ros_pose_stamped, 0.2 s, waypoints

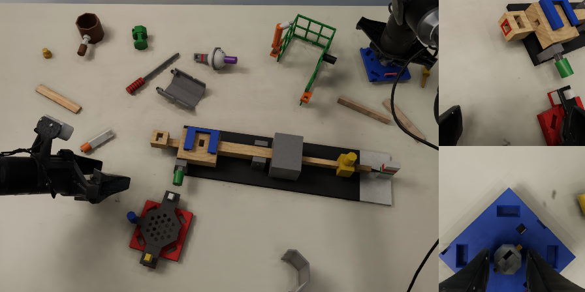R 536 -350 38, 26 -23 -94, -66 -75 0, 32. L 264 207 58, 28 -72 -64, -54 -66 51, 91. Camera -4 23 705, 44 -2 -90, -1 -100 1
right_pose: {position: {x: 0.5362, y: -0.3503, z: 0.0381}, orientation: {x: 0.921, y: -0.348, z: 0.162, w: 0.063}}
right_gripper: {position: 0.0324}
left_pose: {position: {x: 0.2639, y: 0.2065, z: 0.0583}, orientation: {x: 0.880, y: -0.212, z: 0.242, w: 0.350}}
left_gripper: {position: 0.0906}

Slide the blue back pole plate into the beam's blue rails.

right_pose: {position: {x: 0.5374, y: -0.3504, z: 0.0371}, orientation: {x: 0.922, y: -0.346, z: 0.163, w: 0.063}}
right_gripper: {position: 0.0272}
left_pose: {position: {x: 0.2640, y: 0.2065, z: 0.0584}, orientation: {x: 0.880, y: -0.212, z: 0.242, w: 0.350}}
left_gripper: {position: 0.0898}
